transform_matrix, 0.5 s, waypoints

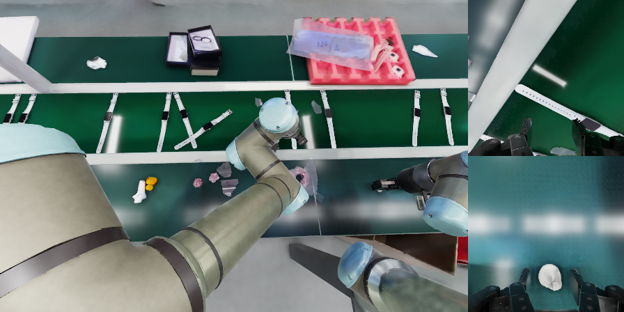R 323 -466 21, 0 0 -100, 0 100 0, 49. L 528 -155 75, 29 -42 -86, 82 58 0, 49. Camera 229 78 709, 31 -2 -95, -3 -100 2
right matrix: -1.000 -0.003 -0.001 0.323 -0.003 1.000 -0.005 -0.466 0.001 -0.005 -1.000 0.021; gripper: 0.049
left matrix: -0.496 0.818 0.292 0.528 0.704 0.575 -0.417 -0.155 -0.509 -0.001 -0.861 0.075; gripper: 0.049

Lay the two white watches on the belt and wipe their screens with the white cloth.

right matrix: -1.000 -0.003 -0.002 0.323 -0.003 1.000 -0.006 -0.466 0.002 -0.006 -1.000 0.076
left matrix: -0.495 0.818 0.292 0.528 0.704 0.575 -0.417 -0.155 -0.509 -0.001 -0.861 0.074
